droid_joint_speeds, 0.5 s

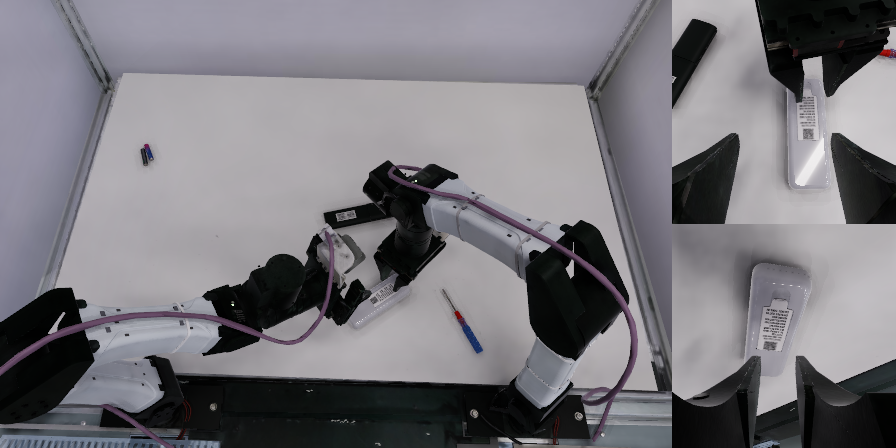R joints 40 101 75 -65 2 83, 218 -85 73, 2 -3 -100, -68 -73 1, 27. L joints -61 73 28 27 -5 -2, 198 -14 119, 55 -77 -32, -82 -58 0, 68. Camera -163 6 945, 49 1 -87, 2 -100 0

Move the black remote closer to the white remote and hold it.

[0.05, 0.12, 0.14, -0.02, 0.00, -1.01, 0.35, 0.61, 0.38, 0.27, 0.04, 0.81, 0.28, 0.27]
